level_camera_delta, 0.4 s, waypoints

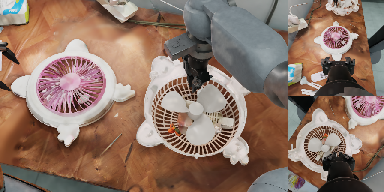R 131 923 536, 0 100 0, -43 0 90, 15. L -360 927 576, 43 90 -4, -11 0 -99, 86. Camera 986, 0 87 48, 100 0 0

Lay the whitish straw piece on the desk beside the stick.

R482508500500500500501 L500500500500500500499
